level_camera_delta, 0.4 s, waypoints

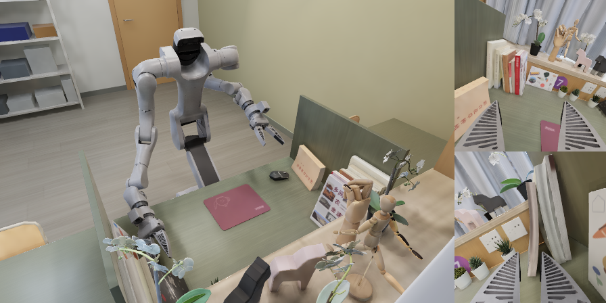R -227 865 588, 52 10 -85, -77 47 -43, 39. L 222 708 1108, 42 36 -83, -79 -30 -53, 119. Base. Camera 948, 0 56 83, 100 0 0

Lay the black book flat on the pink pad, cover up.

R500506488501499497501 L500500500 B500500500
